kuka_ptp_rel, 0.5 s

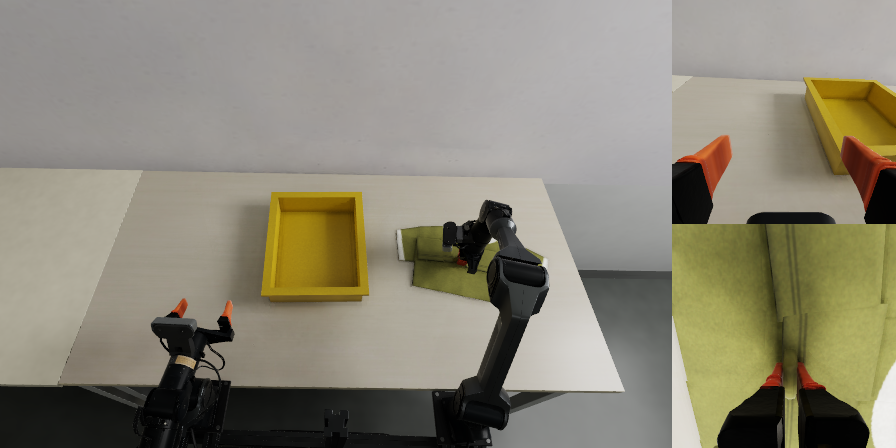R joints -20 130 -95 4 66 -91, 418 -362 25, -4 10 -99, 99 -16 -6, 12. L joints -3 -1 1 -1 19 -5, 178 298 173, 97 -3 -23, -2 -100 7, 100. Camera -138 0 996, 56 1 -83, 5 -100 2

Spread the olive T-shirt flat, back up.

R: PTP_REL {A1 -0.60, A2 2.73, A3 -5.26, A4 0.00, A5 2.37, A6 1.48}
R: GRIP(0.0)
